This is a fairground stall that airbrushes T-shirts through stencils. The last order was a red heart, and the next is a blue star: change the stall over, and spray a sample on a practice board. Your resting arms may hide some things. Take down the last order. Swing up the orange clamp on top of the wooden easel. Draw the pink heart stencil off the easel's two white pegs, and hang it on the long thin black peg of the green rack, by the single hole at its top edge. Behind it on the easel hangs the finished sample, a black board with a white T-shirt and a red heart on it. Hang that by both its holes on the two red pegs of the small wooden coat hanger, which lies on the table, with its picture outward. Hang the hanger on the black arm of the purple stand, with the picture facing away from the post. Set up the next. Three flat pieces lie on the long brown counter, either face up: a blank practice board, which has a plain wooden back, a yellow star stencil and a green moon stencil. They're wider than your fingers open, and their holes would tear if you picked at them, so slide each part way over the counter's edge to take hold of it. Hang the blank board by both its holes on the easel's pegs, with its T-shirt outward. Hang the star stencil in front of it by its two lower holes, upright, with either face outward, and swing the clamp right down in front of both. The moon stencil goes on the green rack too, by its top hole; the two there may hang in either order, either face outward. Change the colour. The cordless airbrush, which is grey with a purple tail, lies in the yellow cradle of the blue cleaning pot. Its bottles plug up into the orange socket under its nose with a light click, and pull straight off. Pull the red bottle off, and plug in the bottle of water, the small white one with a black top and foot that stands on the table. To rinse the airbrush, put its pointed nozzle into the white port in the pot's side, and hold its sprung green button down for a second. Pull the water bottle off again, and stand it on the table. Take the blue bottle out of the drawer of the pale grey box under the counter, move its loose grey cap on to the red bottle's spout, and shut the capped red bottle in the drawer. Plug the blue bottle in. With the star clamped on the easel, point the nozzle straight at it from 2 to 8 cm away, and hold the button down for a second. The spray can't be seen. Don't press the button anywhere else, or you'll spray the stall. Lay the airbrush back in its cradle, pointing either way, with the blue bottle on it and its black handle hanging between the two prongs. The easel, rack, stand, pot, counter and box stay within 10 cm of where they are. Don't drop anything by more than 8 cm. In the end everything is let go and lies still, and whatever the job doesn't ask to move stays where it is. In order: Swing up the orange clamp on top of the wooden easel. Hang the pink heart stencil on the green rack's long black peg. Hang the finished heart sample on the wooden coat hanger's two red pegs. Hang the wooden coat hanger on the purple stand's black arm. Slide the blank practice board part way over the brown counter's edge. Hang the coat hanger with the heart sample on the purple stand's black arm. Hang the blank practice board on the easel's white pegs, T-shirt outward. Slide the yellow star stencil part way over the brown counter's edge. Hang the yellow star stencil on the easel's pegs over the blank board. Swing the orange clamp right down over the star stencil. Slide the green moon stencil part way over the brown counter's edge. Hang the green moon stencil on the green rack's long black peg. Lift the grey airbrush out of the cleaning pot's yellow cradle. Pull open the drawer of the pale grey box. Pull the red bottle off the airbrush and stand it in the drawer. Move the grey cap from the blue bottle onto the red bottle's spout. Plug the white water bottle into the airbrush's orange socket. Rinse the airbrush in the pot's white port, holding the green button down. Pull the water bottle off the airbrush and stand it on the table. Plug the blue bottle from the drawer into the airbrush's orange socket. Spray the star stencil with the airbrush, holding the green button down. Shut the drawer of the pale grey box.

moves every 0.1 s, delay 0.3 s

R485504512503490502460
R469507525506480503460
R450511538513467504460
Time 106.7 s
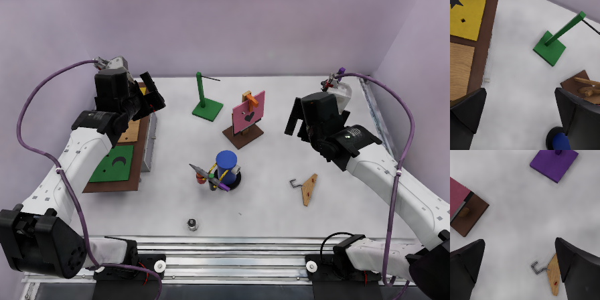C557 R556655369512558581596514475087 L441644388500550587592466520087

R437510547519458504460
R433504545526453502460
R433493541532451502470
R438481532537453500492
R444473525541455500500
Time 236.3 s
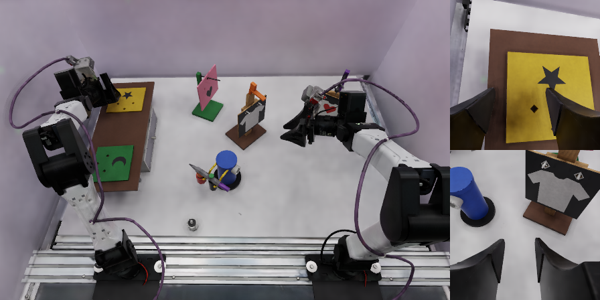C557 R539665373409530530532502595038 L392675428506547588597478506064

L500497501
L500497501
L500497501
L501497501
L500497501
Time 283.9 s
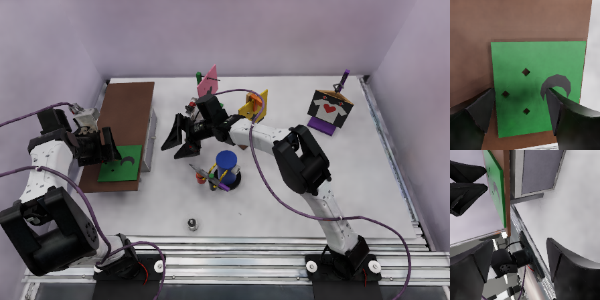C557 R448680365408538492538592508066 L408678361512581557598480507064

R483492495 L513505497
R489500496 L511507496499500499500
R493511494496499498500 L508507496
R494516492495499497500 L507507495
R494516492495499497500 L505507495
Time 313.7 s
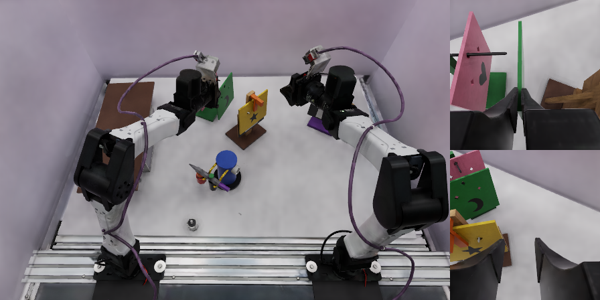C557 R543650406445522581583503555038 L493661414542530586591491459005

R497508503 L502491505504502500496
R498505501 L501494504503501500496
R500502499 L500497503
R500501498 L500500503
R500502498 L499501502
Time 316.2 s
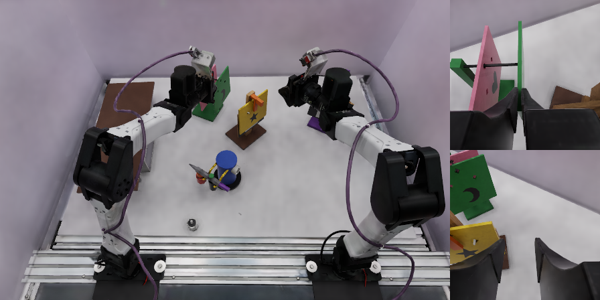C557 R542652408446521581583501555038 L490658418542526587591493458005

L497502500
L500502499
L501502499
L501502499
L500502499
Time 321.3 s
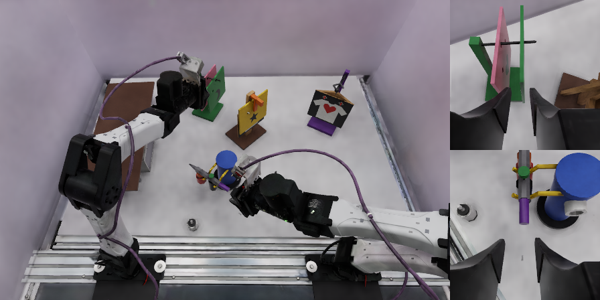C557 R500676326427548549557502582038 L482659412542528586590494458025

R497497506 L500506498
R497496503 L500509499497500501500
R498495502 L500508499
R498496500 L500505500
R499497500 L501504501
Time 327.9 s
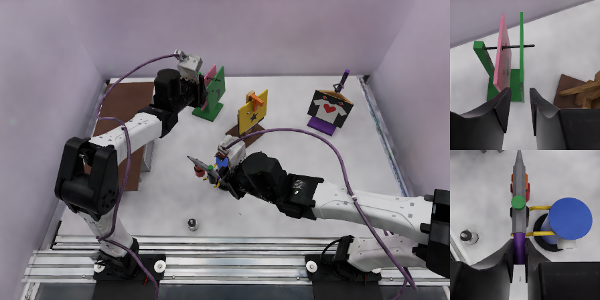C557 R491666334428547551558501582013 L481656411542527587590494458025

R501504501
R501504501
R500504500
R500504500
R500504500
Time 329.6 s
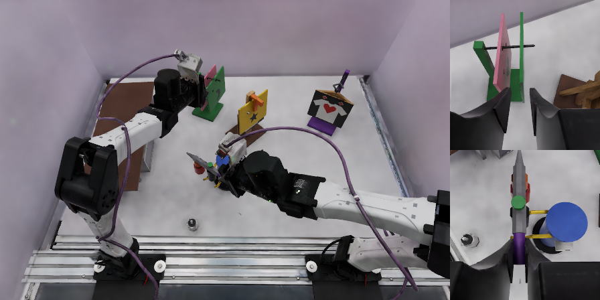C557 R491664335428546552558501581013 L481656411542527587590494458025

hold
hold
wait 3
L491512503497499507534
L484523506495497515534
L473536501491499525524
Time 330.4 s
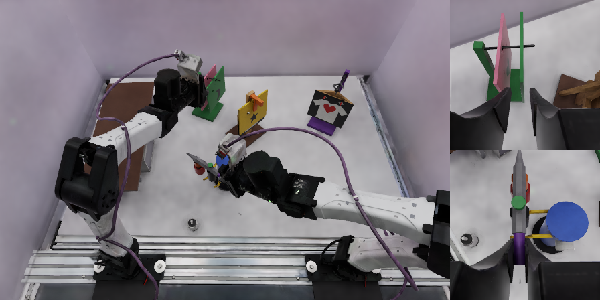C557 R491665335428546552558501581013 L482656411542527586590494458025

L462546494487501533500
L451551485483505541500
L444551479480508547500
L441547474478513549500
L440545468476516550500
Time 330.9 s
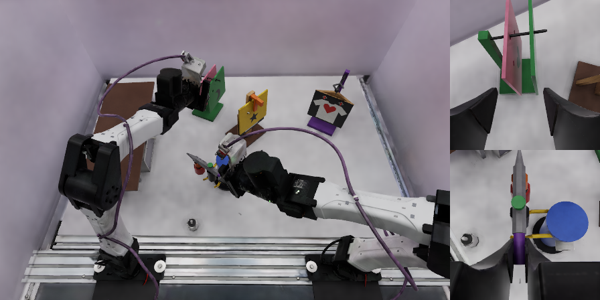C557 R491665335428546552558501581013 L476663413537538585590509457058

L441541462474520548500
L441537457472523547500
L443531453470526544500
L445525450468529541500
L450522449467531536500
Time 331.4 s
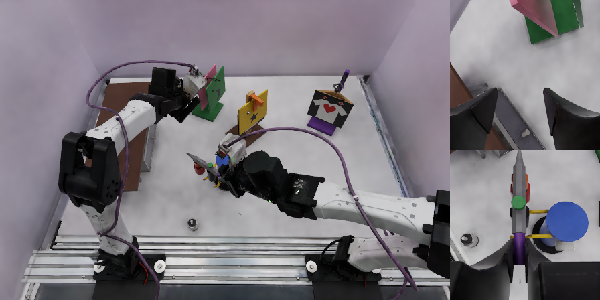C557 R491665335428546552558501581013 L457675407519568571568543440058

L455521448467532531500
L464526452469528524500
L471531455471523518500
L482531472481515511500
L489527487490509506500
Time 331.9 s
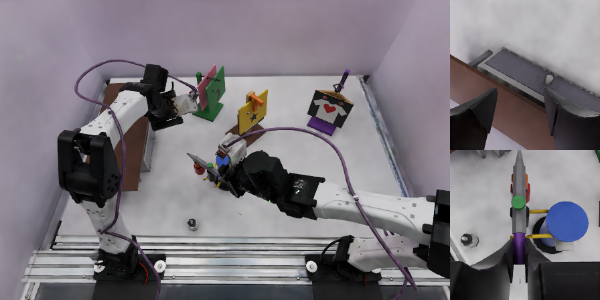C557 R491665335428546552558501581013 L439680396503589546524544414058

L493523489493504503500
L493523485493502502500
L493522482492501502500
L493519482492500502500
L493515483492500501500
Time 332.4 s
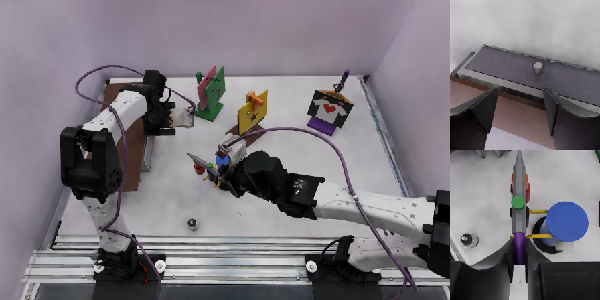C557 R491665335428546552558501581013 L434686392500593536506535407058

L494514484492500501500
L494514484492500501500
L494514483492500501500
L495512484493500501500
L496510485494500501500
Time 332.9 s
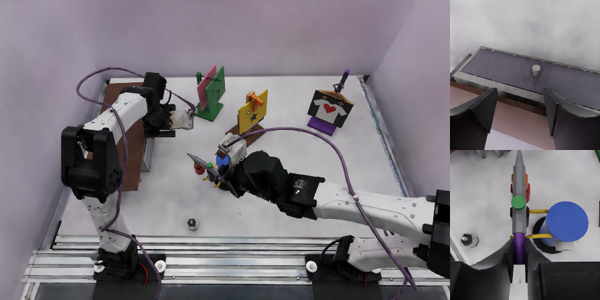C557 R491665335428546552558501581013 L433688392499594535505535406058

L498505490496500500500
L500501495
L500499498
L501498500
L501498500
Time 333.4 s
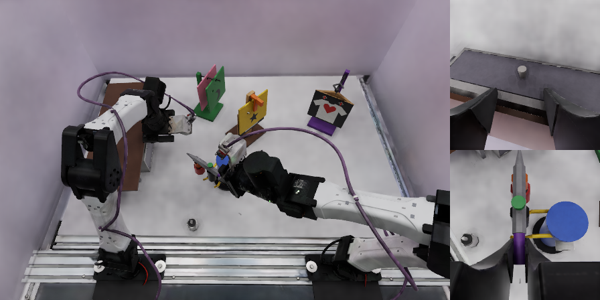C557 R491665335428546552558501581013 L432691388498596529505529404058

L501498501
L501498501
L501498501
L501498501
L501498501
L501498501
L501498501
L501498501
L500498501
L500498501
hold
L500498501
L501503503
L503508505501499500500
L503513507
L503518508
L502521506
L501524505
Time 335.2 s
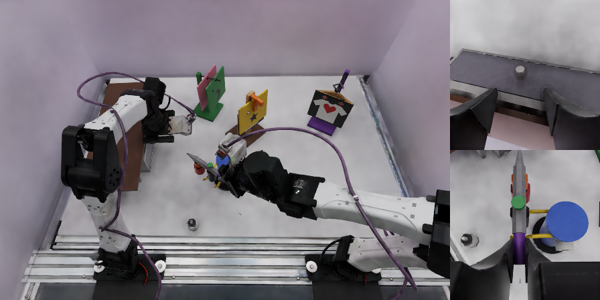C557 R491665335428546552558501581013 L432691388499596529505529404058

L501523504
L500521505
L500521505
L499521504
L499519503
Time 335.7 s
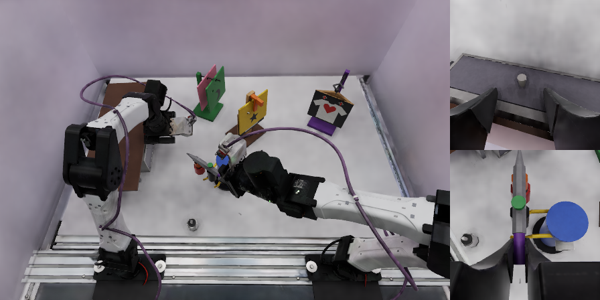C557 R491665335428546552558501581013 L432695389499595530505530405058

L499516503
L499513503
L500512502
L500512502
L500512501
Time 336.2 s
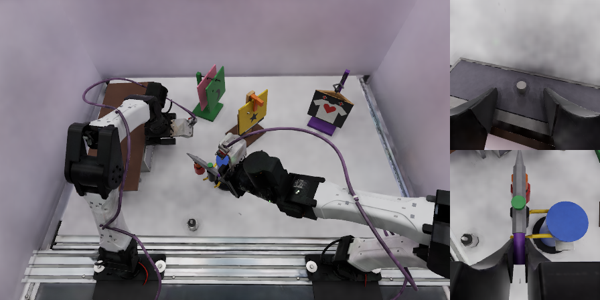C557 R491665335428546552558501581013 L432698390499595530505530405058

L500511500498498500460
L500507499498497500460
L507500499499498500460
L514494499499498500480
L521493500500499500486
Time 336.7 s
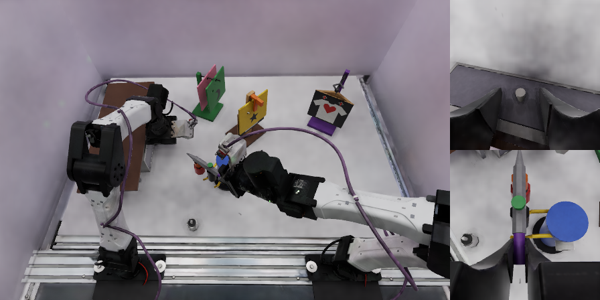C557 R491665335428546552558501581013 L432700390499596529505529404034

L526493499499498500489
L531493499499498500489
L533493499499498500489
L533493498
L532493498
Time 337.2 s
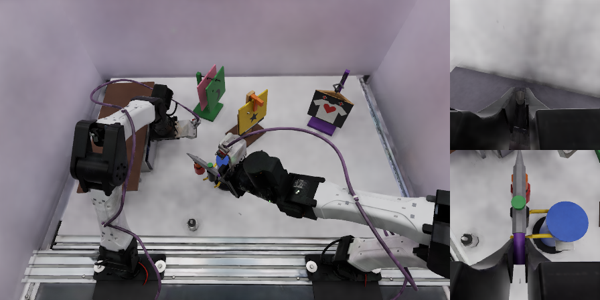C557 R491665335428546552558501581013 L436701391498596529507529404012

L532493499
L530493499
L525492500
L520492500500499500490
L517492501
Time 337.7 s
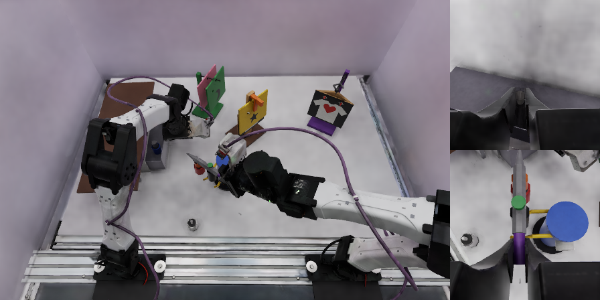C557 R491665335428546552558501581013 L447701391498596529507529404012

L515492501
L516492502501500500490
L516492502
L513495501
L513497500500501501490
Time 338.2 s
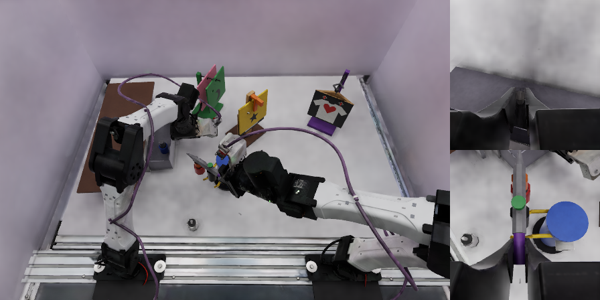C557 R491665335428546552558501581013 L453701391498596529507529404012

L511498500
L510498500
L508497500
L508497500
L508497500
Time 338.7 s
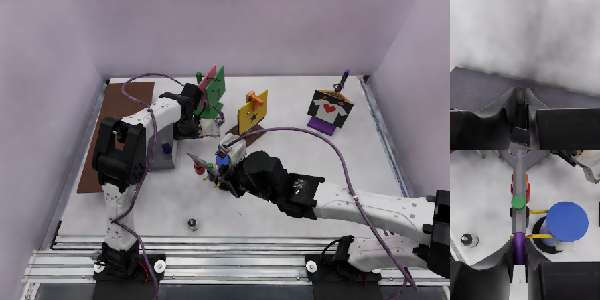C557 R491665335428546552558501581013 L455701391498596529507529404012

L507497500
L504497500
L501497500
L499497500
L499498500
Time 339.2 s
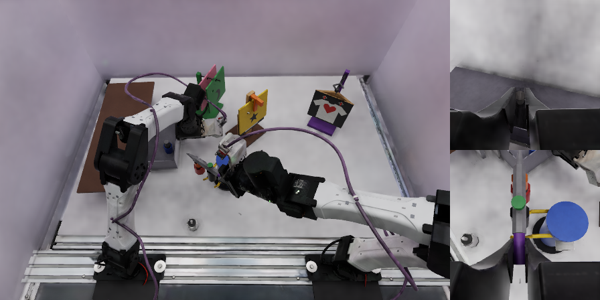C557 R491665335428546552558501581013 L457701391498596529507529404012

L499497500
L499498500
L499498500
L499498500
L499498500
L499498500
L499498500
L499498500
L499498500
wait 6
L500499500501500500521
L500499500501500500521
L500499500501500500520
hold
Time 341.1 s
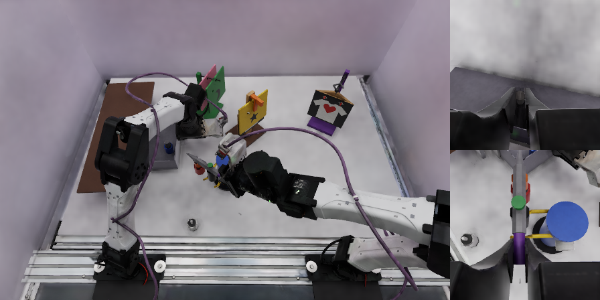C557 R491665335428546552558501581013 L457701391498596528506528404012

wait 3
L500486499502499498500
L500473497504499498500
L501467495503499498500
L501467492
L504471491497499500500
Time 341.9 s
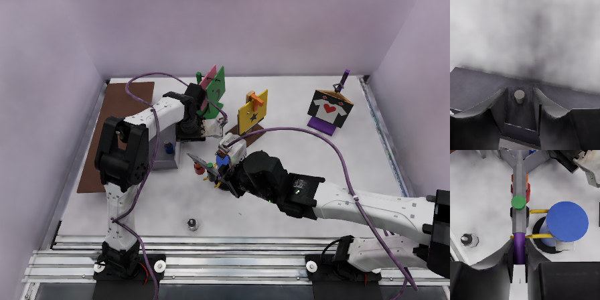C557 R491665335428546552558501581013 L457700391498596528505528404032

L506473493496498501500
L505468496497497500524
L501466497499495500524
L491471496500492499518
L484473496501488498500
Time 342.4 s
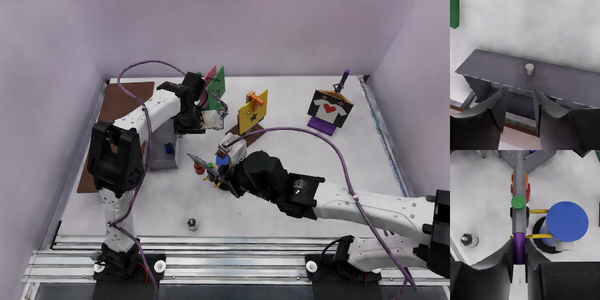C557 R491665335428546552558501581013 L459686391500595532505532406035

L481473494503486496500
L480468494505484495500
L478464495506481493500
L478465494506479492500
L479469492506476491500
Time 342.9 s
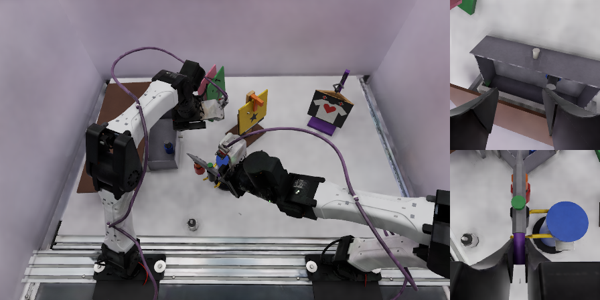C557 R491665335428546552558501581013 L458676390500594535512534407056

L481472489505474491500
R492489508502505504490 L482474485504471489500
R483478516504511508490 L482475483504468488500
R476476528505518507490 L482480479503463486500
R471473536507523506490 L482483476503459485500
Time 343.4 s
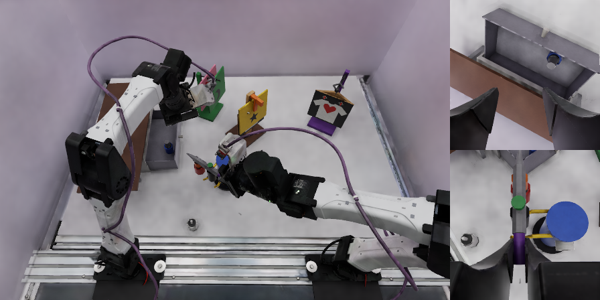C557 R491665335428546552558501581013 L453664387499591542536539415056

R470491540508527500490 L484484474503454483500
R474510542507530493490 L486485472503450481500
R467524535507529492490 L489490472502448480500
R461528528508527494490 L490494472501447479500
R454523514509522499490 L492498474500446479500
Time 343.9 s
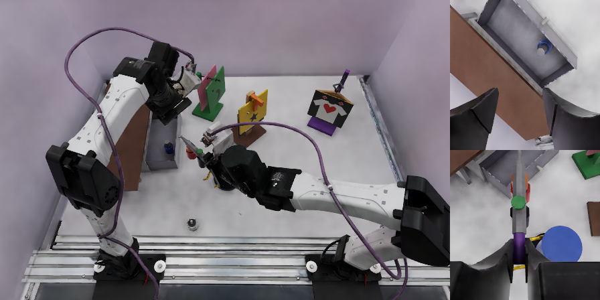C557 R482662345438543566573498569013 L450655381496589546572535440056

R447515504510518504490 L493502475500446479500
R447499503511517510490 L494505478499447480500
R449487505511517515490 L494508481499449481500
R464470510510516517490 L494511493500457484500
R477458513509515517490 L495515503502465487500
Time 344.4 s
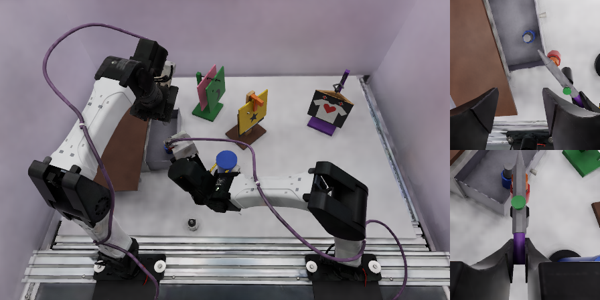C557 R463676352459542581585487551013 L449649372492588546599514491056

R492462511507512512490 L495521510501478493500
R498471507505510508490 L495524515501488497500
R502488503503507503490 L495522515501494499500
R505499501502505500490 L495521513500496500500
R504501500501504499490 L495516511500496500500
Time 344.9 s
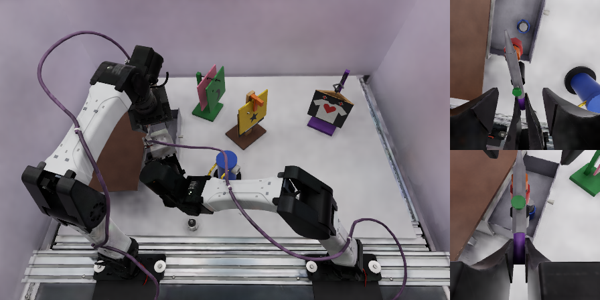C557 R448667355462528588592498540013 L449652370488590542595498530056

R503501499501504499490 L496511509500496500500
R503502499501503499490 L496508509500497500500
R501502498 L496508508500497500500
R500501498 L496508508500497501500
L496508507500497501500
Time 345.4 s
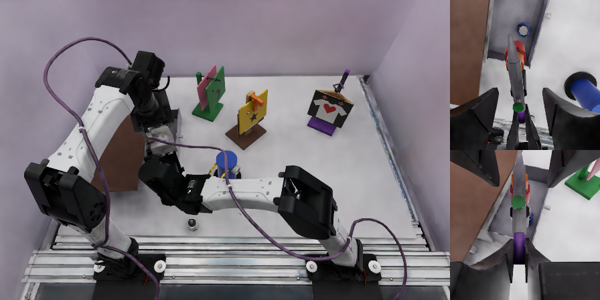C557 R449665356466525590593500536013 L448656371488590541595498532056

L496509506499497501500
L496508505
L497507503
L499505502
L500502500
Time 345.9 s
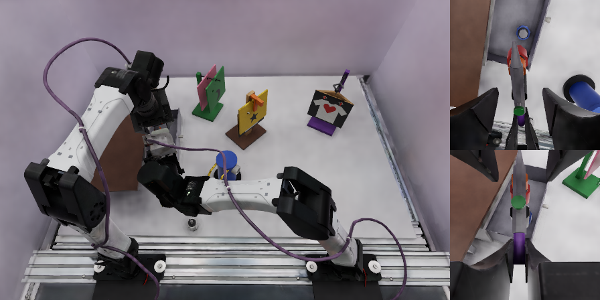C557 R449666356467525591594499534013 L448657372488590542594497534056

hold
hold
hold
L500503502501500500500
L499506504
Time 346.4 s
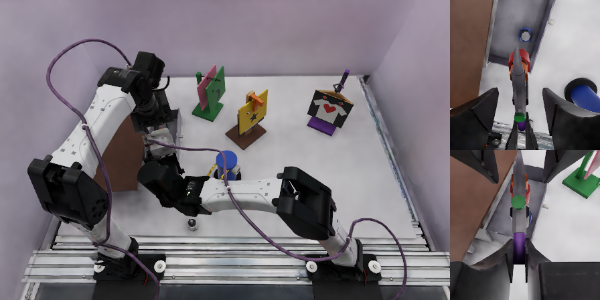C557 R449666356467525591594499534013 L447658373486590541594499535056

L498515507
L498520510499500500500
L497520511
L496516511
L497512510502501500500
L497509508502502499500
L498506507502502499500
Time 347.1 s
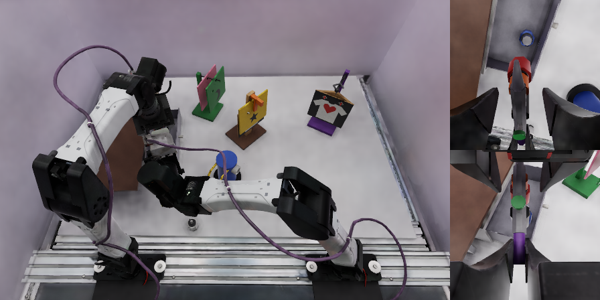C557 R449666356467525591594499534013 L446665375485591539593500536056

L498504506502502499500
L499503505502503499500
L500504504501503499500
L500502502501503499500
L501500502
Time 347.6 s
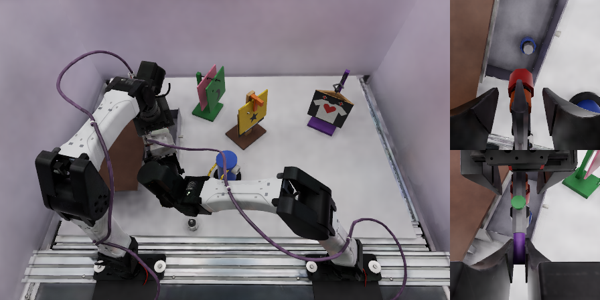C557 R449666356467525591594499534013 L445668378485590540593499538056

hold
L501498500
L501498500
L501498500
L502498500
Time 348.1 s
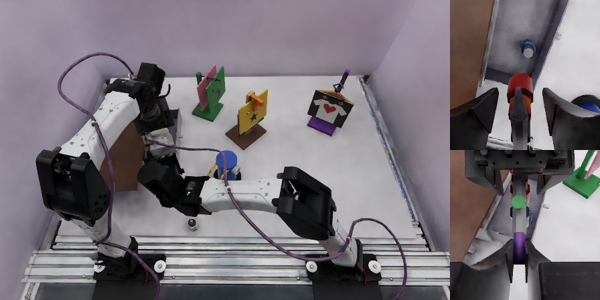C557 R449666356467525591594499535013 L445670378485590541593499538056

L502498499
L502498500500501499460
L501498500501501500460
L501501502501500500460
L500504503501500500472
